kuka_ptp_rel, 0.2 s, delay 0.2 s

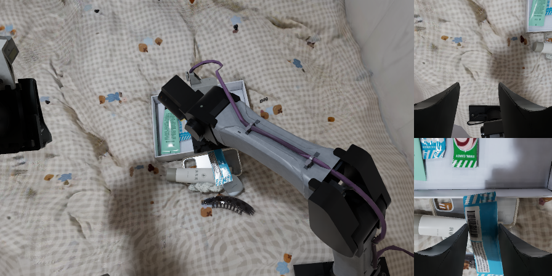R joints 43 118 97 -58 16 37, 322 4 102, 33 -7 -94, 6 -99 9, 36. L joints 12 86 113 -88 6 11, 278 305 341, 49 0 -87, -1 -100 -1, 47. Camera 67 27 810, 36 -2 -93, -9 -100 -2

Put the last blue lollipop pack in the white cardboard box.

R: PTP_REL {A1 -4.35, A2 13.52, A3 20.60, A4 -7.34, A5 -2.31, A6 -2.62}
R: GRIP(0.0)
L: GRIP(46.3)
